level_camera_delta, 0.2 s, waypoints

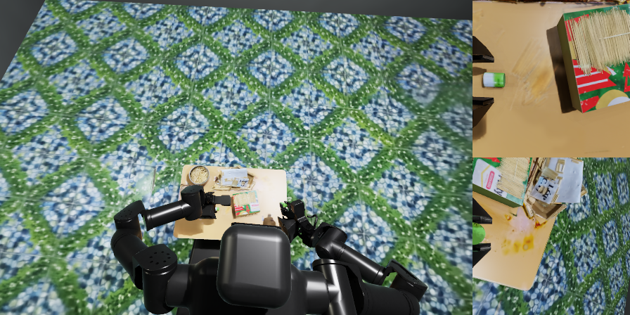R 256 1153 232, -29 65 71, 93 0 37, 18. L -92 1282 246, 26 97 -1, -5 0 -100, 36. Camera 1335, 2 92 39, 100 -2 0

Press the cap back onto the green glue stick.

R490500499495502510482 L502512499500500500501
